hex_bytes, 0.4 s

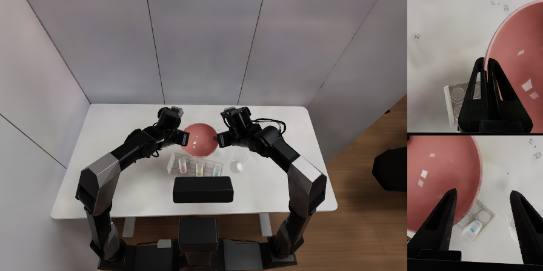R 88 718 454, -40 75 53, 89 18 42, 53. L -58 746 482, 40 68 61, 90 -16 -41, 6. Camera 965, 2 84 53, 100 -3 0

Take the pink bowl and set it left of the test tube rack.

5E498B3F58088118027348078017F97FE8087FFFFF
